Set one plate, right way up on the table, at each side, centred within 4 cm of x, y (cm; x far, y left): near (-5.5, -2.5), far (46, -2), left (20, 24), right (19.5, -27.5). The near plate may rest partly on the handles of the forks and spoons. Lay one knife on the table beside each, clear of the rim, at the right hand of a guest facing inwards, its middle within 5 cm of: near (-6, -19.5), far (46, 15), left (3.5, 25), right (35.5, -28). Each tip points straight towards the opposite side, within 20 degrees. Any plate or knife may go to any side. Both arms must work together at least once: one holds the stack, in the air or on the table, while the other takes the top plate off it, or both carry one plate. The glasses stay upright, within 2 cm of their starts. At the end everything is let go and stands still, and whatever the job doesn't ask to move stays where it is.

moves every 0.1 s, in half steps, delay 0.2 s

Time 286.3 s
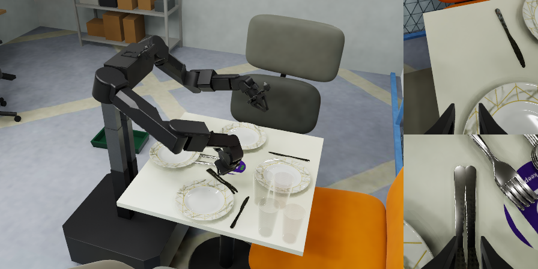C534 R523793606472588537581501559022e479709572 L585766701561567458443499418022e492747764

hold
hold
hold
hold
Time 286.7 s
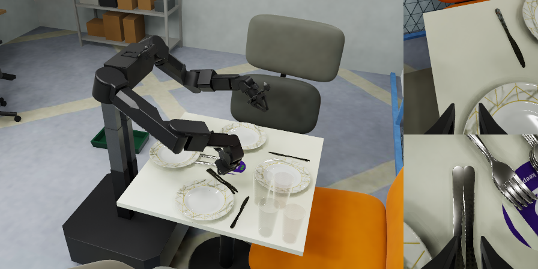C534 R523793607472589537581501559022e479709572 L585766701561567458443499418022e492747764

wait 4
R503508503
R506516506
R506522506
R504526505
R501524497
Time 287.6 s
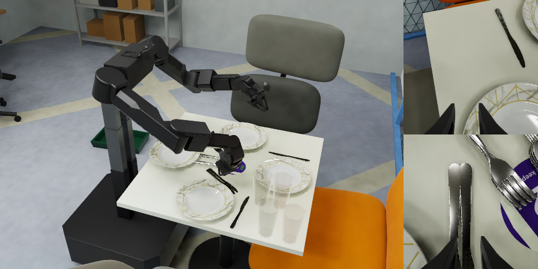C534 R525795608472588538580500559022e480711574 L585766701561567458443499418022e492747764

R498522494
R495516493
R495508493
R494504496
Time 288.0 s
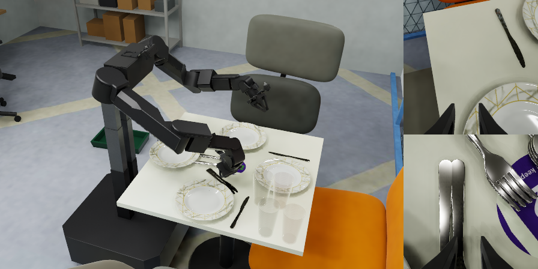C534 R526798608473588538581500559022e480713576 L585766701561567458443499418022e492747764

R494504496
R494504496
R494504496
R497502497
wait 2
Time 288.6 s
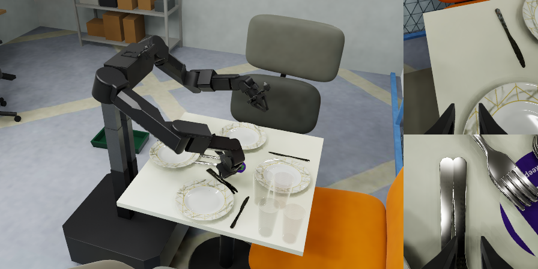C534 R525799608472589537581500559022e480713577 L585766701561567458443499418022e492747764

hold
hold
R497502499
R494504496
R497504497
R496504501
R496502501
R496502499
hold
R497502503
R497502503
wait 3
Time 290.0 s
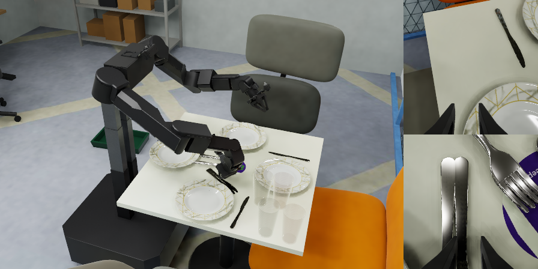C534 R525800608472588537580501559022e480713576 L586766701561567458443499418022e492747764

hold
R499500496
R496500495
R496500495
R498500494
R499502498
R499504498
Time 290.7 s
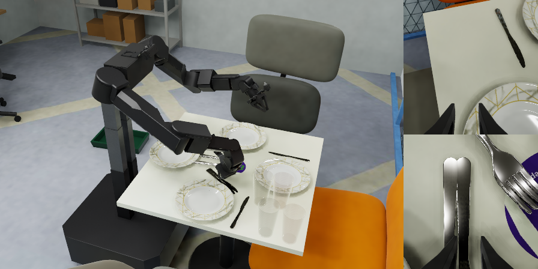C534 R524800608472589537580501560022e480713576 L585766701561567458443499418022e492747764

R499508498
R499510498
R499510498
R497512499
R499512498
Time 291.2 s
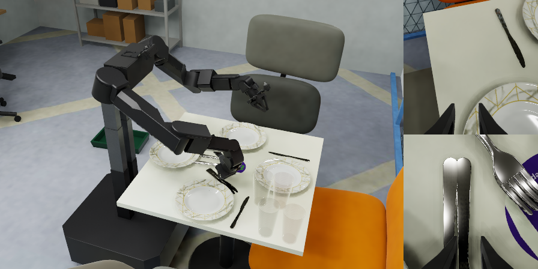C534 R524800608472588537580500560022e480714576 L585766701561567458443499418022e492747764

R501508497
R501508496
R500508494
R502508493
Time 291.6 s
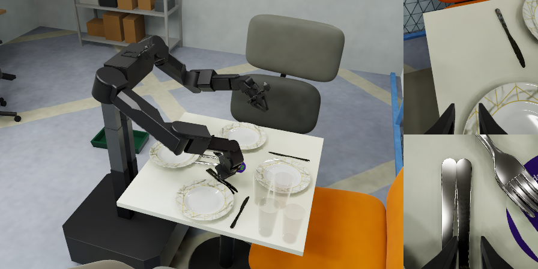C534 R524800608472588538580500560023e480714576 L585766701561567458443499418022e492747764

R501508496
R502508493
R501508491
R501504491
R499502492
R502502493497500499478
R501502496500500500478
R502502499500498500490
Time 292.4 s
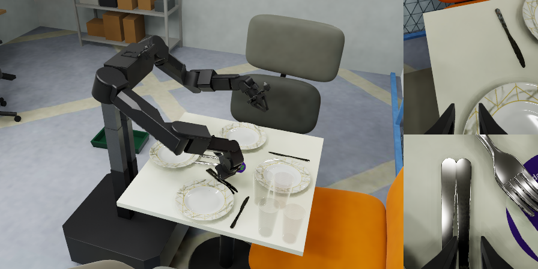C534 R524800608472588538580500559011e480714576 L585766701561567458443499418022e492747764

R499502498500500500491
R499502496498500501491
R499502498498500501491
hold
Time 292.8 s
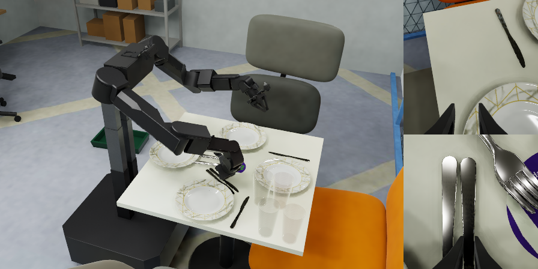C534 R524800608472588538580500560010e480714576 L585766701561567458443499418022e492747764

R499502496
R498502494
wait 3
R500488500
R500474500
R500448506
R501428510
R494420549504486494491
R478430588506478494491
